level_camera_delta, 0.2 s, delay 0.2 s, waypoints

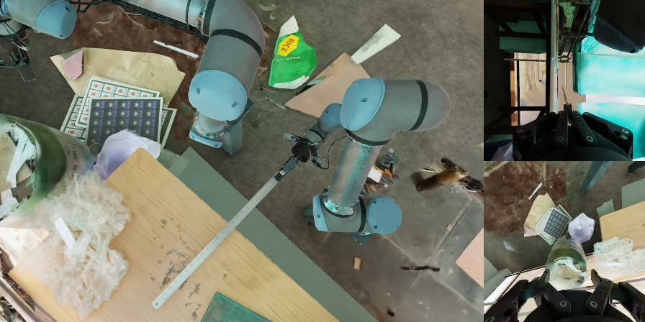R -590 784 394, -36 92 -15, 48 4 -88, 88. L 132 1135 133, -69 -7 -72, 6 -100 4, 4. Camera 1968, 0 99 17, 100 0 0

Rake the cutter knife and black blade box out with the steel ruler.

R500500500500500500499 L593460653503506499496
